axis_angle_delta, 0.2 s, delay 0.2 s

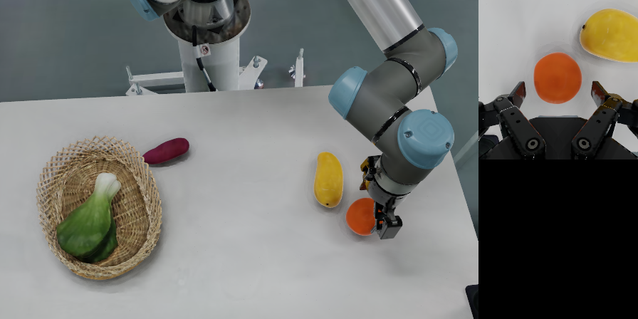R 426 559 74, -1 -1 -100, -87 -49 1, 88. Camera 845 447 956, -42 -17 -89, -39 92 1

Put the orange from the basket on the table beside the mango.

position: 0.1 0.0 2.9; rotation: 0.90 -0.42 0.04 0.3
